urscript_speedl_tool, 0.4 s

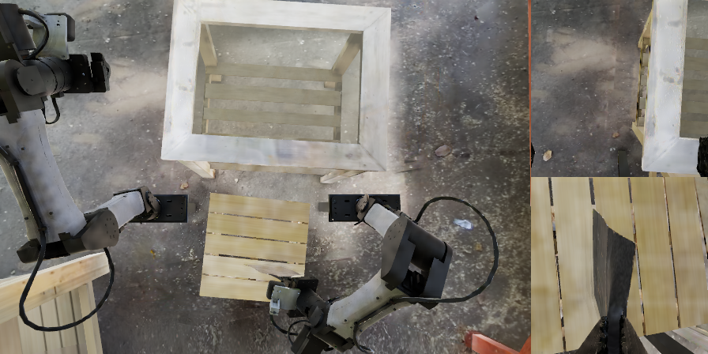R 83 900 -205, -44 85 29, 23 -20 95, 8. L -344 625 269, -1 88 48, 100 0 1, 94. Camera 941, 3 100 9, 100 -3 0

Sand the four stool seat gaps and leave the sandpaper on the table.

speedl(in_tool([0.000, -0.051, -0.011, 0.00, 0.00, 0.00]), a=5) # right
rq_move(255) # right
speedl(in_tool([0.000, 0.000, 0.000, 0.00, 0.00, 0.00]), a=5) # left
rq_move(0) # left
